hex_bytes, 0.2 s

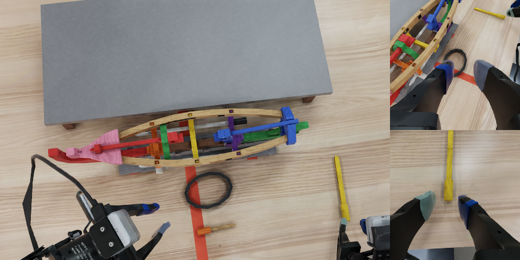R 267 783 48, -6 67 74, 100 0 8, 28. L -49 654 50, 77 42 48, 52 0 -85, 22. Camera 824, 0 97 26, 100 0 0

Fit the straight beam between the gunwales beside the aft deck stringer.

7E07FD8438017FD802BAA800800800800800800C49
